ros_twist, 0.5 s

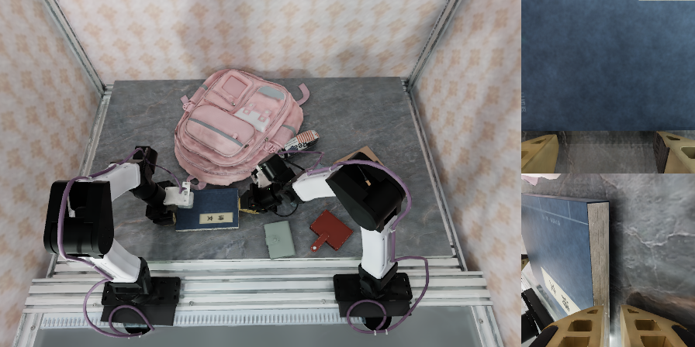R 235 41 15, -5 73 -68, 2 -68 -73, 7. L 234 249 13, 0 -27 -96, -100 -3 1, 60. Camera -176 -11 957, 49 0 -87, -2 -100 -1

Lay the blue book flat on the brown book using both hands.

right_twist: {linear: {x: 0.000, y: -0.004, z: 0.035}, angular: {x: 0.22, y: 0.06, z: -0.06}}
right_gripper: {position: 0.019}
left_twist: {linear: {x: 0.000, y: 0.003, z: -0.002}, angular: {x: -0.01, y: 0.00, z: -0.01}}
left_gripper: {position: 0.060}
